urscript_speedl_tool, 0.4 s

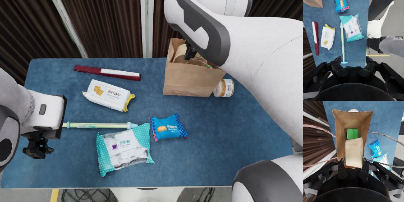R 132 591 444, -9 100 -4, -10 -5 -99, 51. L -264 553 138, -2 100 0, -1 0 -100, 85. Camera 869, 1 92 39, 100 -1 0

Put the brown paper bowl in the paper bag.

speedl(in_tool([0.000, 0.001, 0.019, 0.00, 0.00, 0.00]), a=5) # right
rq_move(103) # right
speedl(in_tool([0.000, 0.000, 0.000, 0.00, 0.00, 0.00]), a=5) # left
rq_move(0) # left
